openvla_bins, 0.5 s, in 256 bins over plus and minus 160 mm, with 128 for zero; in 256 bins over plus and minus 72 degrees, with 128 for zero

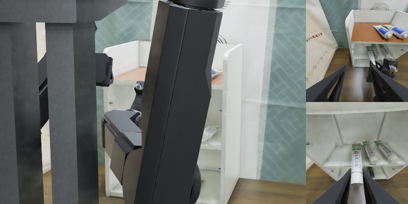R -12 68 1304, 29 12 95, 95 9 -30, 27. L -127 -54 1227, 27 25 93, 96 4 -29, 59. Camera 532, 0 -98 -20

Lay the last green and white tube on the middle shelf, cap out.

128 129 128 128 128 128 0 128 128 128 128 128 128 154
